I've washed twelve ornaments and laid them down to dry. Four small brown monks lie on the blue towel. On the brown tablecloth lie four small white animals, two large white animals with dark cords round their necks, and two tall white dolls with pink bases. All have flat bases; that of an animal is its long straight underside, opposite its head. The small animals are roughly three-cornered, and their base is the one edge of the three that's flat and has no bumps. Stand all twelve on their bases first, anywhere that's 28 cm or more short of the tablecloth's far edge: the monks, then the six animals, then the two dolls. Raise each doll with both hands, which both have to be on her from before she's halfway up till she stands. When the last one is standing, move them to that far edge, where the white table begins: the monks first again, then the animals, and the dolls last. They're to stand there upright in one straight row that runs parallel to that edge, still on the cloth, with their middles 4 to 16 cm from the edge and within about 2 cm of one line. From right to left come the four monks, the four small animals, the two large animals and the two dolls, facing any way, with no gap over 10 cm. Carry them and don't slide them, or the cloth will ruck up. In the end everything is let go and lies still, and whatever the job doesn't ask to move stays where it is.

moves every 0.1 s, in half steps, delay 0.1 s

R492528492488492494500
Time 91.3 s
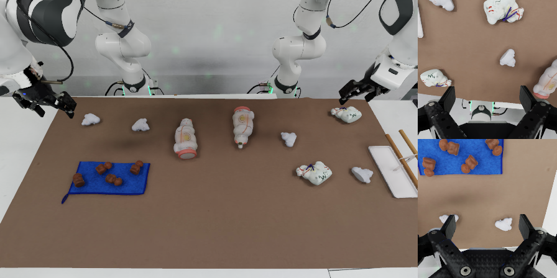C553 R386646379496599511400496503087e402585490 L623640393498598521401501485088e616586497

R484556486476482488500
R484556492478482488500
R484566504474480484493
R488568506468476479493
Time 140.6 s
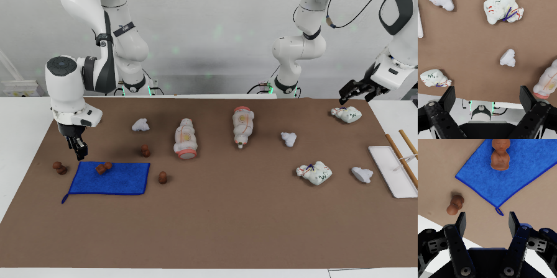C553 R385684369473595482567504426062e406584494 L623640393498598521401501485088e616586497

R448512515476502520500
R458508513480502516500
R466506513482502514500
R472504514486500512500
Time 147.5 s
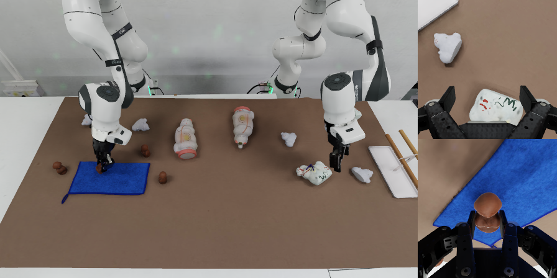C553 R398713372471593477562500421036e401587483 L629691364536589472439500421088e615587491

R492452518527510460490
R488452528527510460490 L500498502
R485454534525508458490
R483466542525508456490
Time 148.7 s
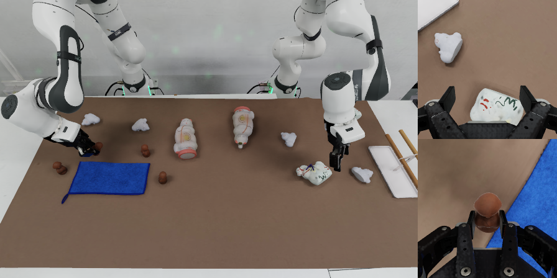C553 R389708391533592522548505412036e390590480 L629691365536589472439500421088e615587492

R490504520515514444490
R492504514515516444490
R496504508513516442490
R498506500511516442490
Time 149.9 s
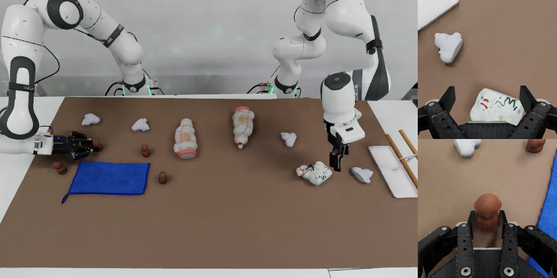C553 R385716401574557535539505408036e367606468 L629691365536589472439500421088e615587492

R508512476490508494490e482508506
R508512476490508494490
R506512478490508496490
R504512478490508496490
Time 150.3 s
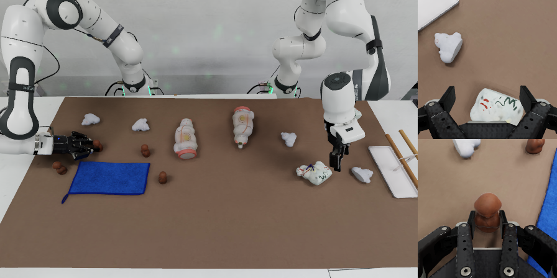C553 R386716401575557534539504408036e366606468 L629691365536589472439500421088e615587492

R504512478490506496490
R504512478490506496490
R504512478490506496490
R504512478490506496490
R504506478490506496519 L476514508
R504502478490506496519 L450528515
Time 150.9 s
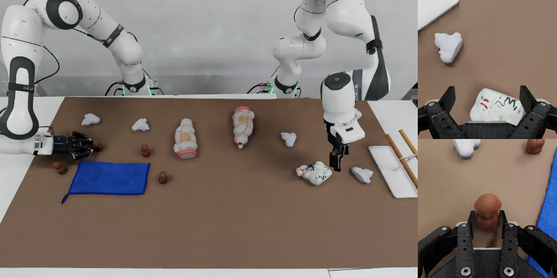C553 R386716401575557534539504408036e366606468 L629691365537589472439500421088e614587492

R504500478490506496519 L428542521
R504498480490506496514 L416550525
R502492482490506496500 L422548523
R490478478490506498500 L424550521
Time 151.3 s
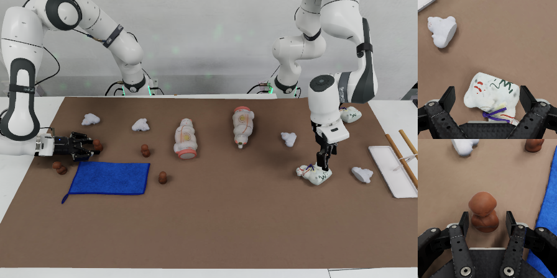C553 R386718400575557534539504408055e366607468 L619696368537589472439500421088e613587491

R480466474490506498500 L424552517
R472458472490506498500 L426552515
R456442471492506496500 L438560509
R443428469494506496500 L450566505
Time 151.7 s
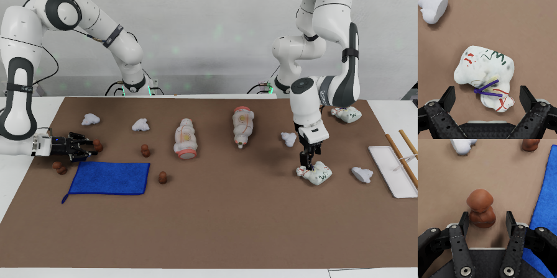C553 R384716398575557532538502408055e365607468 L608703372537589472439500421088e611587490

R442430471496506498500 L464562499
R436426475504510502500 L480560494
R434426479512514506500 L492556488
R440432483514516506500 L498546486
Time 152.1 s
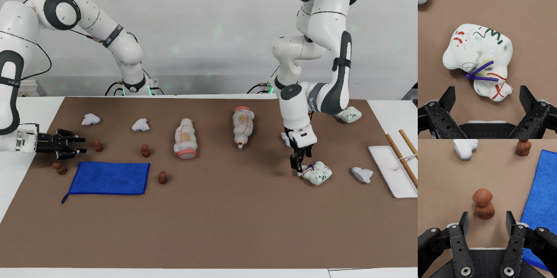C553 R376707396576557531535505407055e364607469 L603711373537589472439500421088e611589486

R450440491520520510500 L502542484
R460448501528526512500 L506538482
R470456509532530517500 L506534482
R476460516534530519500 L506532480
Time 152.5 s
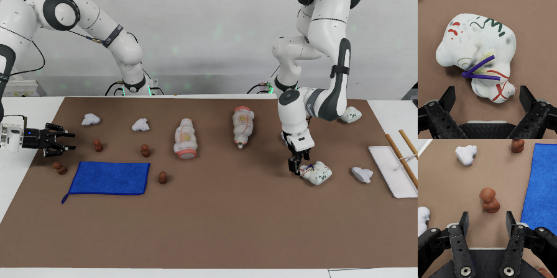C553 R369700395575558532525520405055e364607469 L603716373537589472439500421088e611590482

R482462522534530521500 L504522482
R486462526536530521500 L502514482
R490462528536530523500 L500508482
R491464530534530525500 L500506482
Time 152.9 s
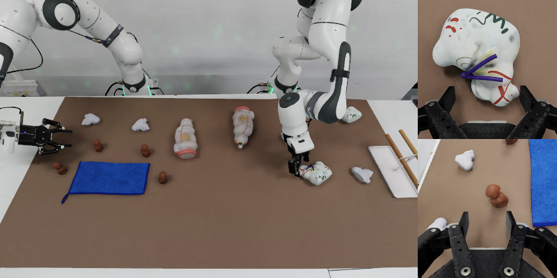C553 R366698398575557532507542409055e364606470 L604718373536589472439500421088e611591481

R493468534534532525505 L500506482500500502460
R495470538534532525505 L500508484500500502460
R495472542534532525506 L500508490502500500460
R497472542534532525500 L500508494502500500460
